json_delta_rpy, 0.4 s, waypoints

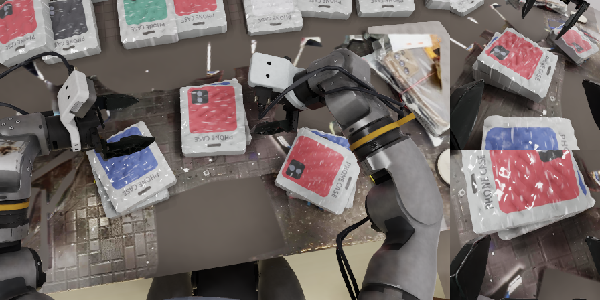R 366 -65 81, 8 56 -82, 99 -16 -1, 82. L 325 128 125, 29 -89 -35, -87 -40 29, 82. Camera 101 -3 674, 30 0 -95, -1 -100 0

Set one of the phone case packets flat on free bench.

{"right": {"rotation": {"roll": -0.1, "pitch": 0.0, "yaw": 0.0}}, "left": {"position": {"x": 16.0, "y": -45.3, "z": -33.5}, "rotation": {"roll": 21.6, "pitch": -0.9, "yaw": -19.1}}}
